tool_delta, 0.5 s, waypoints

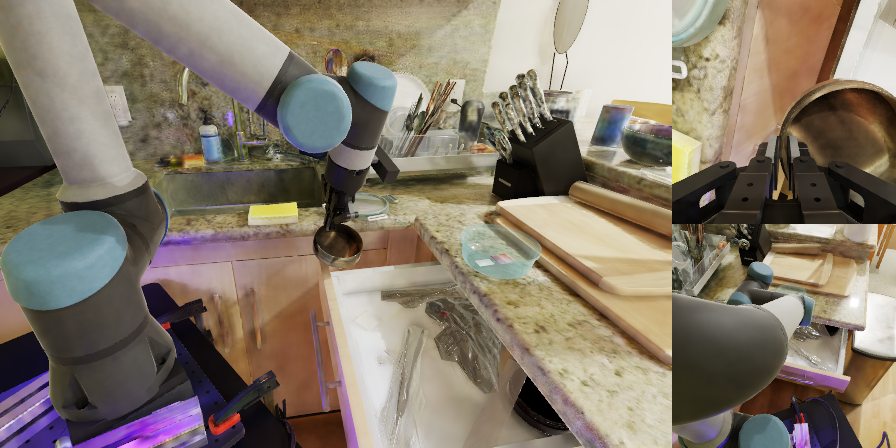R -9 305 606, -22 93 29, 39 36 -85, 6. Camera 513, 0 46 89, 100 0 0

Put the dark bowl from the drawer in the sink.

R476284535482505502494
